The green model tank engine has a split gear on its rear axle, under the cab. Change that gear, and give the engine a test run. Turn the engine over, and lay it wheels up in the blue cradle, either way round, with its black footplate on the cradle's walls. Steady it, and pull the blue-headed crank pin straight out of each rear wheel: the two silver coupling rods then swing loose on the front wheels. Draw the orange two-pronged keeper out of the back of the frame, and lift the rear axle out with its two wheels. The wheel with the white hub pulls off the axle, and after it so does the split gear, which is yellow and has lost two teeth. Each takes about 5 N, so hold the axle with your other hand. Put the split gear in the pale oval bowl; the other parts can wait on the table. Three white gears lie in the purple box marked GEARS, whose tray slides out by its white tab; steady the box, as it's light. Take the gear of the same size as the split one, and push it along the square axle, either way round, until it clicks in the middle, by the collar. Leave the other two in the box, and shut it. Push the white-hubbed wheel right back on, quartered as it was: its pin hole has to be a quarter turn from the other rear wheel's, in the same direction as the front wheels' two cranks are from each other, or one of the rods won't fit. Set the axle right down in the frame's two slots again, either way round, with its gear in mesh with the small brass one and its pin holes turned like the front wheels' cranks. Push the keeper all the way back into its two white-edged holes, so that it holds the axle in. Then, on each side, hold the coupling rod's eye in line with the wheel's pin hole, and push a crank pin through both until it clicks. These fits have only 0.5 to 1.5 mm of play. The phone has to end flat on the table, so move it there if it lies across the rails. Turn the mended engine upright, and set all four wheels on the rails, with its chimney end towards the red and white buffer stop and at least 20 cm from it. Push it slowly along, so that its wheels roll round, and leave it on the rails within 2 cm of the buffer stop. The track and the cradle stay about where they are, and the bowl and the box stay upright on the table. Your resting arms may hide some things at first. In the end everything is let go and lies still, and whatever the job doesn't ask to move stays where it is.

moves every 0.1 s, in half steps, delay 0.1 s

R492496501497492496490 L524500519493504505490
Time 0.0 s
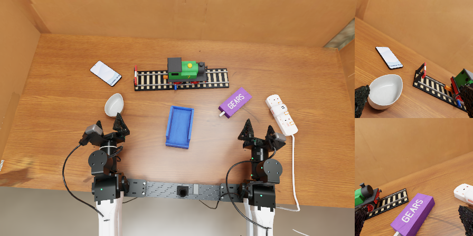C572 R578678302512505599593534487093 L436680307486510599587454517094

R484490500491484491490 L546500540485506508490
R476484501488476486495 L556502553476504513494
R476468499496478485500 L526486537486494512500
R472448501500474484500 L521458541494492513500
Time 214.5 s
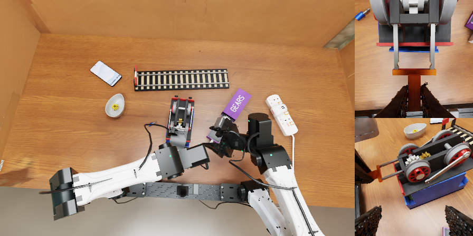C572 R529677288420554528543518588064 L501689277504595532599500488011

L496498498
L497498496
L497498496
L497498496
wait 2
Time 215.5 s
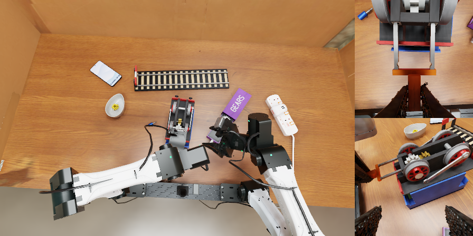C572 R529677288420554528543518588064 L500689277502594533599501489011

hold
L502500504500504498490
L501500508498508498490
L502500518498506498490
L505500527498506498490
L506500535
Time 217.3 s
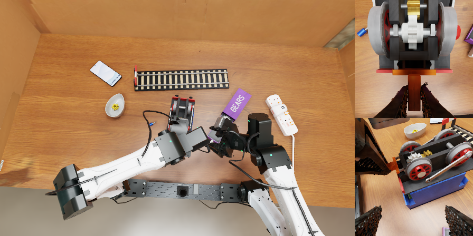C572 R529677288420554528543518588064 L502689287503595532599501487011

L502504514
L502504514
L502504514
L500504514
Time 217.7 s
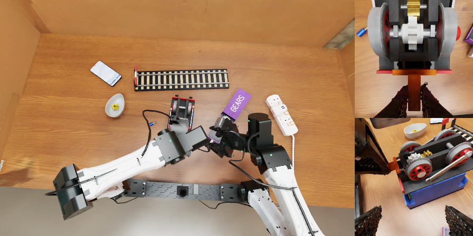C572 R529677288420554528543518588064 L502689287504595532599500487011

L499502508
L498504504
L498504502
L498502502
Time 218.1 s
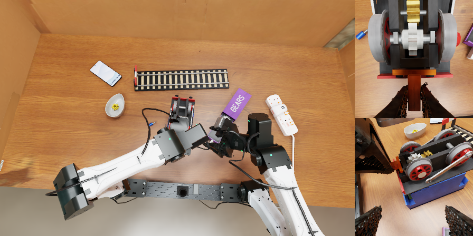C572 R529677288420554528543518588064 L502689288505595532599500486011

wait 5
L500504502
L500504502
L500506504
L500506504
L499508506
L499508508
L499508506
L499508506
L499508506
L499508506
L499508506
L499508506
L499508506
L499508506
L499508506
L499508506
L499508506
L499508506
L499508506
R522516515493510495529 L499508506502500502523
R543532529487520492529 L499508506502500502523
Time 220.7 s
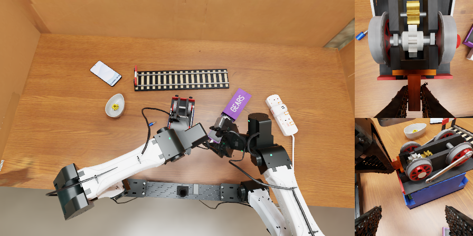C572 R529677289421554528544518588072 L502689289505594533599499486014

R550536534487522490514 L496508502500500502516
R554542537485522488500 L490510487494502503500
R560546537483524488500 L492510485494500503500
R554538535487522488500 L492510485494500503500
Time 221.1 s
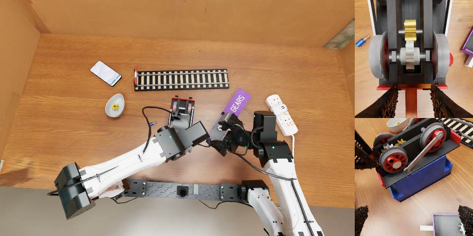C572 R537683294427559533556525579093 L503688291506593536599499486032

R556536537485526488500 L494508485494500501500
R559536541483530488500 L495508487
R554530539485526490500 L497508488
R553524549485530488500 L496480483
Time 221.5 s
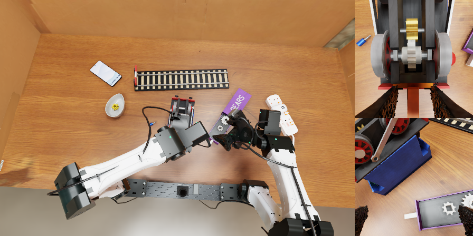C572 R546691299434567536568530567093 L503689291505593535599500486032

R555518559483534488500 L499452478
R555514565480540485500 L526426485498506496500
R553514563478542485500 L563400498504514486500
R538506549485532488500 L560420503506514485500
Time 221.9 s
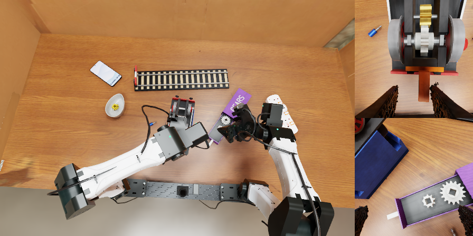C572 R552695306444574537579533552093 L499684288498595530599506486032

R537504547485532488500 L578454505504522486500
R535504546485532490500 L590480507501532490500
R532502548485530490500 L596488506499534492500
R531504546485530490500 L594504505499536490500
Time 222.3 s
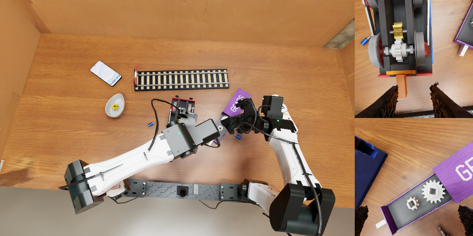C572 R557697313454580538587534536093 L508681289502595530597505478032

R529502546485530488500 L592516503502536486500
R529502544483532488500 L591528501501536488500
R529502544481532488500 L581542494499536492500
R529504544481532488500 L574556491496534498500
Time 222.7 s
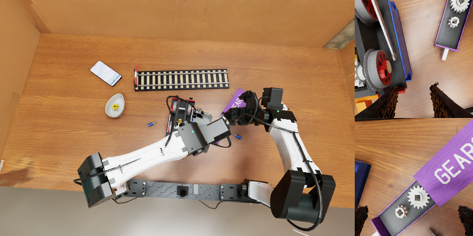C572 R561698319462584538592532522093 L519685291509595530594502466032

R529504546483532488500 L568562486496534498500
R527504544483532488500 L566564486498534498500
R527502544481532488500 L564564484498534498500
R527502544483530488500 L562560485498532498500
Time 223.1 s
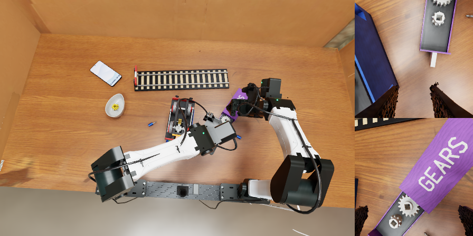C572 R566699326472590533596529502093 L529698292514595527588501452032

R530502552482534486500 L549560492498524498500
R534504554478540485500 L538558499498518496500
R535506561476544483500 L527536497498512496500
R537508561476546483500 L521514494498510498500
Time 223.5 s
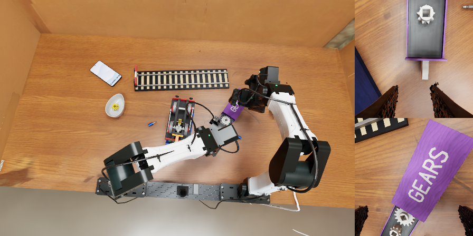C572 R569700333480595525595524482093 L534709292516596525583501444032

R537506559476546481500 L523496495501508494500
R539506559476546481500 L525492495501506494500
R539506557478544481500 L523492497501506494500
R538508553482540482500 L523492497501506494500
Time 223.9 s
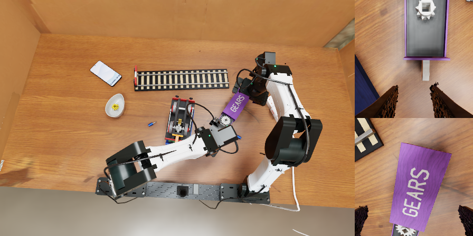C572 R574701341490599513591515461093 L534711291515596524582501443032

R533508544486534484500 L520490498501504494500
R524514531492524487500 L518490498501504494500
R517520522495516489500 L516490498
R512522514497510490500 L514490500
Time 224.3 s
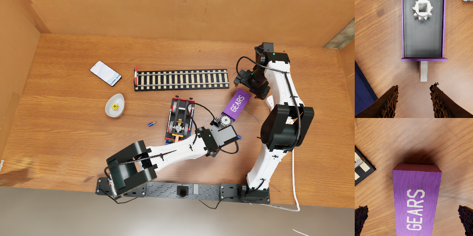C572 R578703349497600506583506445093 L535711291517596524581500442032

R509520511497506492500 L512490501
R509520509497504492500 L508492503
R509522511497504492500 L504496500
R508522513499504492500
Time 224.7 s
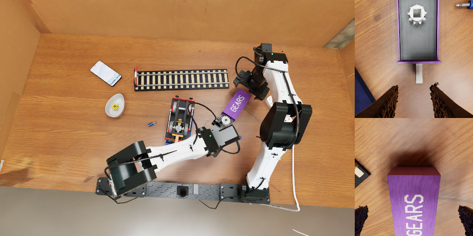C572 R579706349498600503581504442093 L537710291518595524581499441032

R506516515499502492500
R507510513501500492500
R505506511501500494500
R505504509501500494500
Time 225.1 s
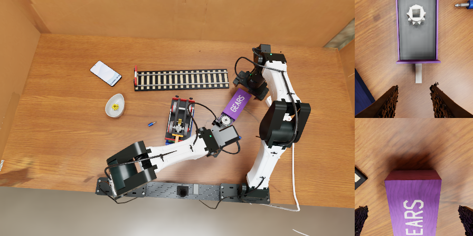C572 R579708349499600503580503441093 L537710291518595524581499441032

R505504509501500494500
R505504509501500494500
R505504509
R503504506
R502502504
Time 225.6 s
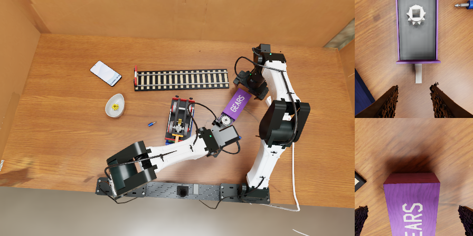C572 R580708350500600503580501440093 L537710291518595524581499441032

hold
hold
hold
hold
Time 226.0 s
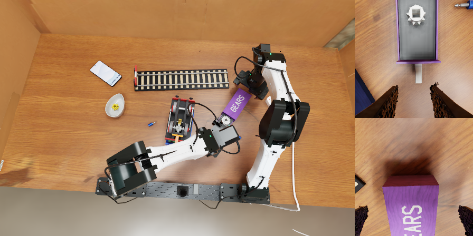C572 R580708350501600503580501440093 L537710291519595524581499441032

R496510498500496500500 L502510496500498500500
R495520495500494498500 L507520491502496500500
R493530489498492500500 L505532491
R493542475492494499500 L497544492500494504500
R495542473492494501500 L488548503499494506500
